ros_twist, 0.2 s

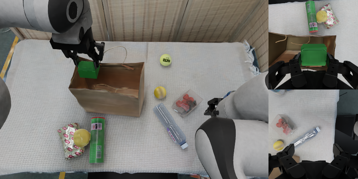R 331 -259 310, 0 1 -100, -100 3 0, 85. L 530 148 372, -20 2 -98, 8 100 0, 52. Camera 209 -13 906, 39 0 -92, 1 -100 1

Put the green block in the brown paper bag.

right_twist: {linear: {x: 0.000, y: 0.000, z: 0.000}, angular: {x: 0.00, y: 0.00, z: 0.00}}
right_gripper: {position: 0.085}
left_twist: {linear: {x: 0.001, y: -0.001, z: -0.113}, angular: {x: 0.00, y: 0.00, z: 0.00}}
left_gripper: {position: 0.012}
